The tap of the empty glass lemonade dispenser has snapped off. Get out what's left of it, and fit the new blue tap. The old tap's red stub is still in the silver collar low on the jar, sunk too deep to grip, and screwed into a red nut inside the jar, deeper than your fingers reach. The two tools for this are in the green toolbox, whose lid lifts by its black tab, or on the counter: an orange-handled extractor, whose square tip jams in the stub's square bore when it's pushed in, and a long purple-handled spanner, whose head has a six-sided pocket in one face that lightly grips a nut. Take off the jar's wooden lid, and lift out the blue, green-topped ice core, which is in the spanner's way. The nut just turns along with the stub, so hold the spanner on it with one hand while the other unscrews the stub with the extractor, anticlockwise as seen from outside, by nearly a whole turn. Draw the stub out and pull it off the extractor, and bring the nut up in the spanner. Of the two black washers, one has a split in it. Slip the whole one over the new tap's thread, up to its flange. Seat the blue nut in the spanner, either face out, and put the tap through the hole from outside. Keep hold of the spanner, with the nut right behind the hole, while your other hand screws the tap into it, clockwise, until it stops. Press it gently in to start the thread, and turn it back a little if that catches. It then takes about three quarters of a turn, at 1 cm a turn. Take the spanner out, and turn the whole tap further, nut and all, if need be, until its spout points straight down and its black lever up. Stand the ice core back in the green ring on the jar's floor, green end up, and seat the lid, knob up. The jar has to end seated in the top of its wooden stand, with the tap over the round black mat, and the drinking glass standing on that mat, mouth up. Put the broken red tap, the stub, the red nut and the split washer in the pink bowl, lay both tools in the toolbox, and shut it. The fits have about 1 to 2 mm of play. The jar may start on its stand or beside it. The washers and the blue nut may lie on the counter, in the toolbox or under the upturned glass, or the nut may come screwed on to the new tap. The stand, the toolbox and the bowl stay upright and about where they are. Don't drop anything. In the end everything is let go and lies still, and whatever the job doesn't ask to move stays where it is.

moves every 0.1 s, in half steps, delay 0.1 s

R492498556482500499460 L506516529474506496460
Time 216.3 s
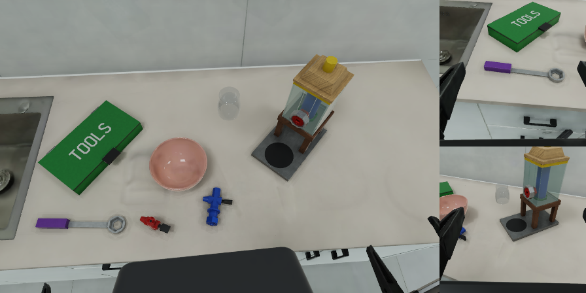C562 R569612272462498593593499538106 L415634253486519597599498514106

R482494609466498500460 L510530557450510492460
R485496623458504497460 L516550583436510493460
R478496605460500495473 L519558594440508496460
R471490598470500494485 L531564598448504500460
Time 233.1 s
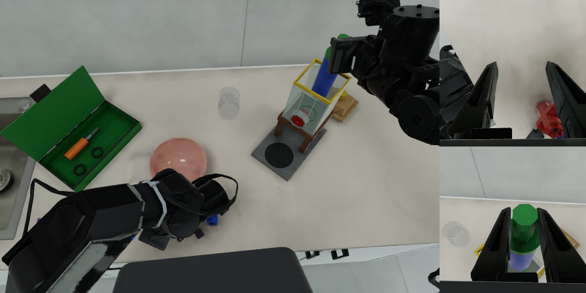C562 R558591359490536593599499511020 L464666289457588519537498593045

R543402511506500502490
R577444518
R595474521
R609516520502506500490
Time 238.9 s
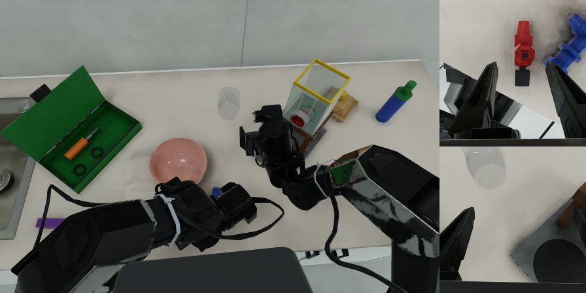C562 R524656349490548587599500512087 L485666288480594528581500558045

R421524595498500500500
R423526597496498500500
R451516561
R480508523
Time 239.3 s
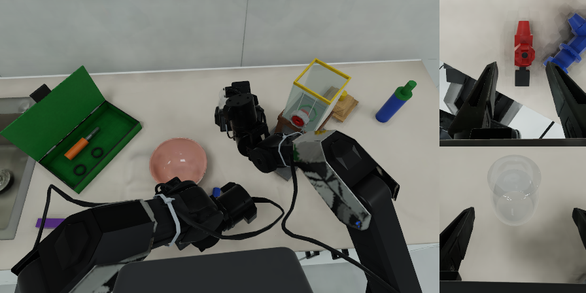C562 R510660366489550586599500513087 L485666288480594528581500558045

R498504502
R500496502
hold
hold
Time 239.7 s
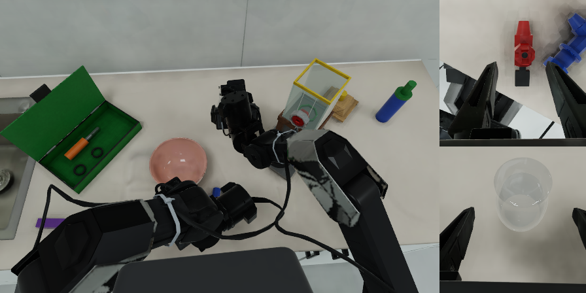C562 R509661367489550586599500513087 L485666288480594528581500558045

R497512520 L498520502
R495526538 L496538506
R497538546 L489552507498502500500
R497548542 L487558509
R496534534 L485546509
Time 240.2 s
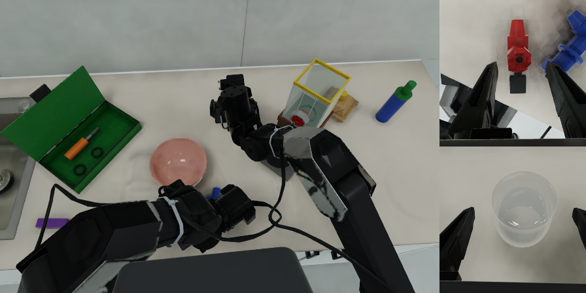C562 R508664374489549586599501513087 L486672289483594529582498556045

R496522526 L487534507
R499514516 L490520505
R499510510 L492514503
R500506504500500498460 L492508501498500502460
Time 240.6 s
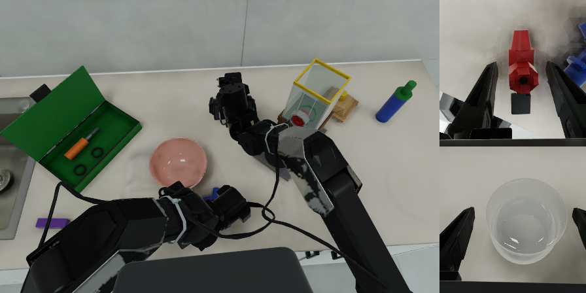C562 R507667379489550586599501512087 L485677291483594529582498557045

R500506500498500498460 L494506502498500502460
R500506498498500498460 L494504502500500502468
R500504500500500500460 L496504502500498500481
R500504500500500500460 L494504502500498500481
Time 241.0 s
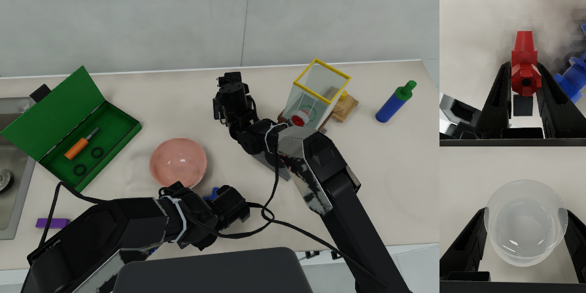C562 R507667379489550586599500512060 L484678291482594528583498556020

R500504498500500498460 L496502502500500502481
R500504498 L496502502
R500504498 L496504500
R500504498 L496504500
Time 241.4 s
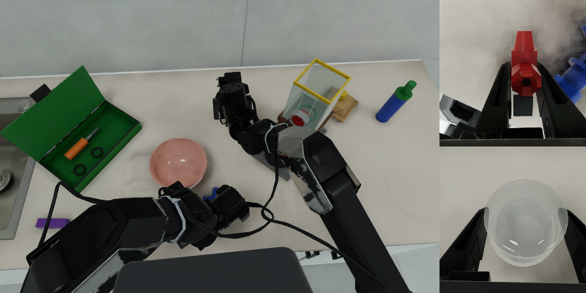C562 R507667379489550586599500512060 L484678291483594528582498557020

hold
hold
L500482502500498498490
L504462504
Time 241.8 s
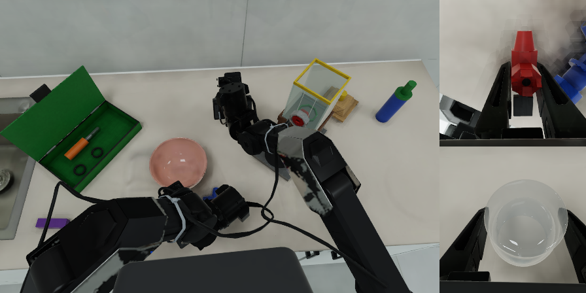C562 R507667379489549586599500513060 L483678291482594528582499557020

L501434514500494494490
L502412528503492488490
L495392546505486482490
L492386556504480478490
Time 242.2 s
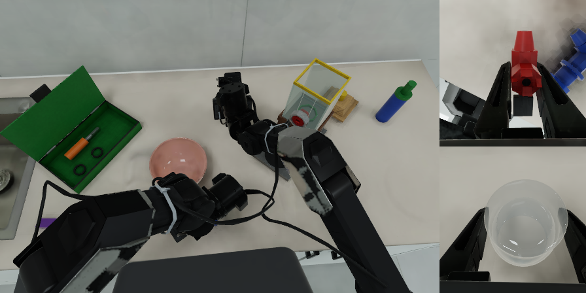C562 R507667379489549586599500513060 L482668293482595525580499560020

L487396571502474474490
L482410583502472472490
L477448593502468470490
L477482595502466468490
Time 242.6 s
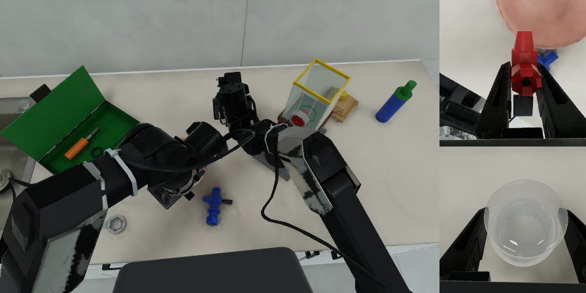C562 R507667379489549586599500513060 L479650309497597522565485574020

L476526586500468472490
L476550580500472476490
L484568557499480484490
L487578535499486490490
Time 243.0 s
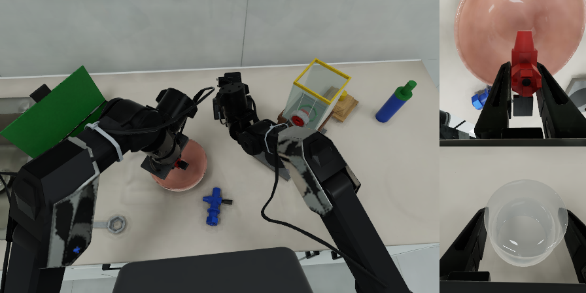C562 R507667379489549586599500513060 L474659325508597522546477586020

L497568514498494494490
L500552504
L502532502
L504518500
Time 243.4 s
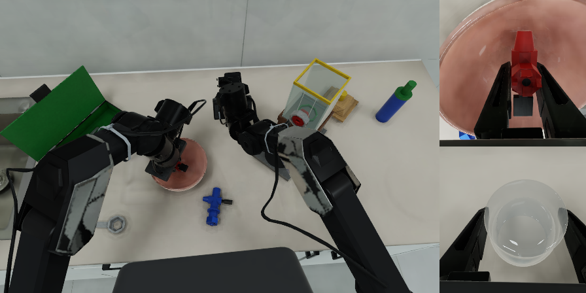C562 R507667379489549586599500512060 L473673326509598519543478587020

L506506502
L506498502
L506492502504502496516
L506492500504502496516
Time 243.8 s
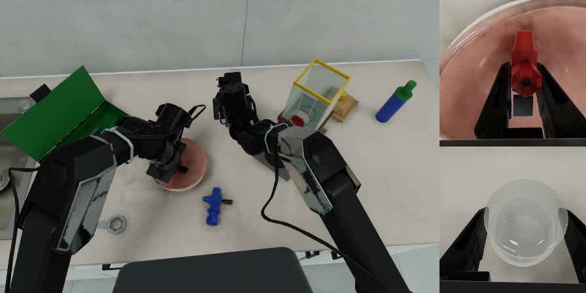C562 R507667379489549586599500512060 L473675326510597520543478587020

L504490500502500498513
L504484502
L506484504
L504488502
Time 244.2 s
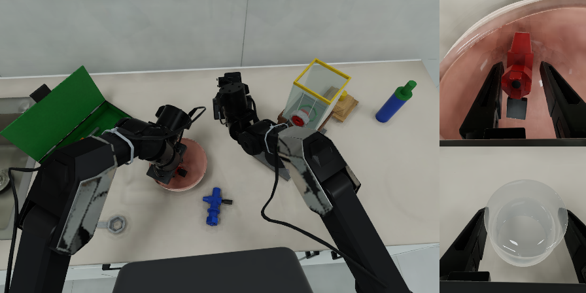C562 R507667379489549586599500512060 L473675326510597520544478587034

L504494500
L502496500
L502500500
hold
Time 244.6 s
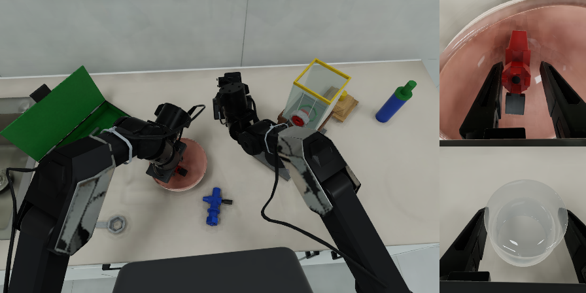C562 R507667379489549586599500512060 L473674327510597521543477587034

hold
R498482500 L500466498
R496464500500500502490 L502432494502500498500
R498446494501502508490 L512412501513496491500
R501428490503502512490 L524412504519494483500
R510412473506506529490 L538422507526490474540
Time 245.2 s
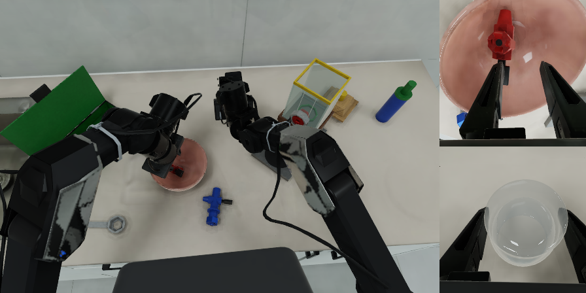C562 R508667377490554584599499512060 L474662327513596525541471587034

R517394459511510545490 L543432509532488468540
R526386440514516559490 L551440510539486465540
R531386426513518569490 L555446510541484461529
R528398422511518575490 L557460510541484459516
